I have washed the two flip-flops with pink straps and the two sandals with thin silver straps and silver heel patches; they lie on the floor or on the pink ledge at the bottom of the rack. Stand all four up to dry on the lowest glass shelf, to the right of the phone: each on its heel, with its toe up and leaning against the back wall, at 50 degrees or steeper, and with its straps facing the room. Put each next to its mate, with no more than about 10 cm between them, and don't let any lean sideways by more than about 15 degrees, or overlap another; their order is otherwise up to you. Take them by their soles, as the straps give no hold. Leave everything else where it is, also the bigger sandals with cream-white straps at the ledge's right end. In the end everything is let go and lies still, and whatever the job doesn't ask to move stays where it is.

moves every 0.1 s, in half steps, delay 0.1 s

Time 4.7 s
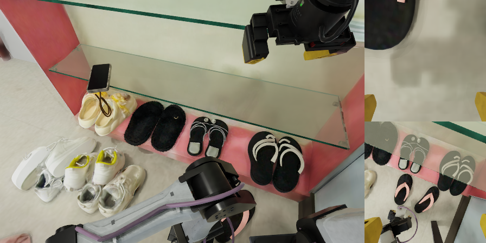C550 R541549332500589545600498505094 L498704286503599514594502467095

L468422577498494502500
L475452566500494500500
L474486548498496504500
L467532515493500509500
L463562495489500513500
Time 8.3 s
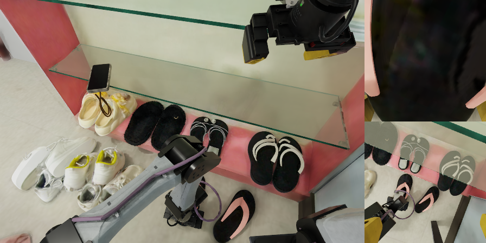C550 R541549332500589545600498505094 L493716308504599517597501475091

L496498496498500502460
L496498496498500502460
L496498496498500502460
L505468510504498500490
L514436523510496497490
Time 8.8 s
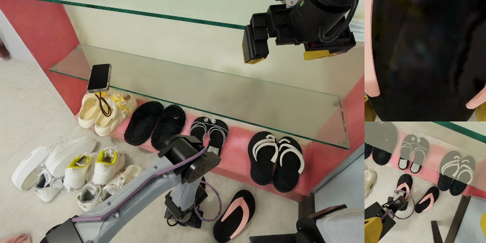C550 R541549332500589545600498505094 L493716308503599517597501475088

L518406521516496495490
L530390528523496490490
L528400520523498490490
L518418504520500494490
L503460492508500499490
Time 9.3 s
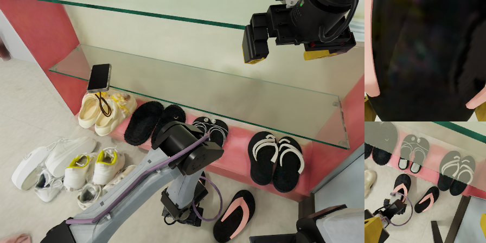C550 R541549332500589545600498505094 L493700306505598520597500476088

L491494487500500502490
L494504497
L496504500
L498504500
L500504502
L498504502
L498504502
L498504502
L498504502
L498504502
L498504500
L498504500
L498504500
L498504502
L500504502
L505466512510496499490
L510430519520494498490
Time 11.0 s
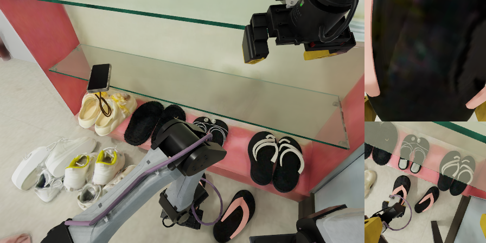C550 R541549332500589545600498505094 L492697304504598520597501475088

L523382530534496493490
L540350547547496486490
L551328562559498481490
L550318566566498478490
L544316567569502480490
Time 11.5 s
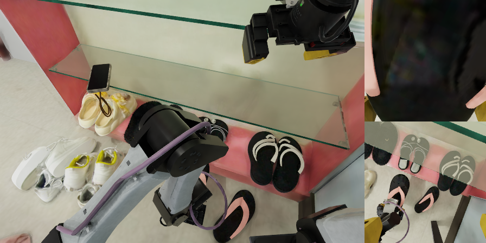C550 R541549332500589545600498505094 L495675306509593536596501474088

L544316565569504480490
L543326577563504483490
L543330585559502485490
L553338604553502488490
L556348614547502490490
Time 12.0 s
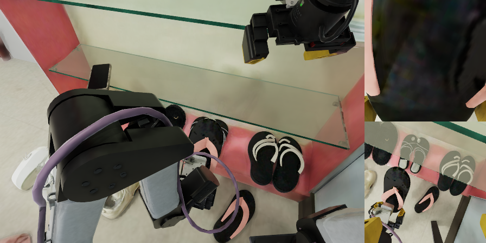C550 R541549332500589545600498505094 L503643315523574564595497468088

L563356629541502491490
L572356634539504487490
L572368634535506489490
L569380633533508491490
L570380637535508489490
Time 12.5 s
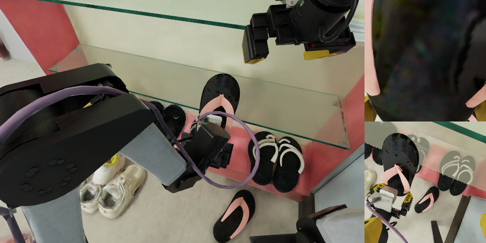C550 R541549332500589545600498505094 L515620339529557577594497467088

L570384639537508489490
L570394641539508485490
L572396642543506482490
L570408641546506478490
L568412635550506476490
